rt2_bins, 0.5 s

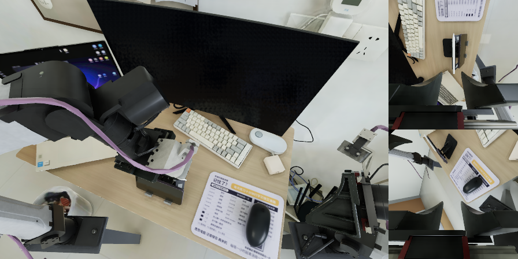R 35 -236 226, 23 75 -62, 33 -66 -68, 49. L 147 120 228, 2 -33 -94, -94 33 -14, 52. Camera -23 3 626, 54 3 -84, 3 -100 -1

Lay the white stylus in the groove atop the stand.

1 128 128 128 128 128 128 113 128 128 128 128 128 128 101
